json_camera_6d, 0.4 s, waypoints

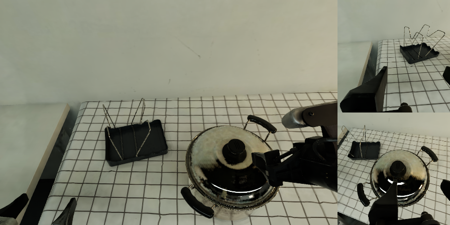R 202 75 370, -19 2 98, 97 -16 19, 81. L -251 187 416, 9 -48 87, 100 6 -7, 100. Camera 579, -5 -68 -73
{"right": {"position": [0.202, 0.075, 0.370], "rotation": [-0.164, -0.986, -0.015, 0.968, -0.164, 0.187], "gripper": 0.081}, "left": {"position": [-0.251, 0.187, 0.416], "rotation": [0.018, -0.874, -0.485, 0.996, 0.059, -0.070], "gripper": 0.100}}

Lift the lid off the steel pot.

{"right": {"position": [0.158, 0.076, 0.390], "rotation": [-0.231, -0.972, 0.044, 0.964, -0.223, 0.148], "gripper": 0.080}, "left": {"position": [-0.251, 0.187, 0.416], "rotation": [0.018, -0.874, -0.485, 0.996, 0.059, -0.070], "gripper": 0.100}}
